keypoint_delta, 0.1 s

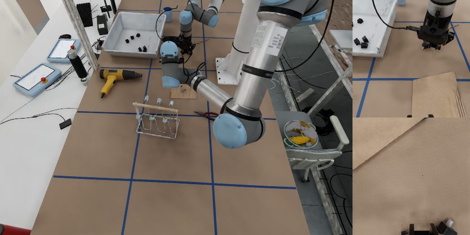R 76 959 1257, 6 98 17, -92 -1 39, 24. L -22 778 924, 3 76 65, 100 0 -4, 24. Camera 1000, 0 82 57, 100 0 0

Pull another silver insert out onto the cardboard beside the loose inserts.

R484459487467502497514501483 L500500500495500500504500500
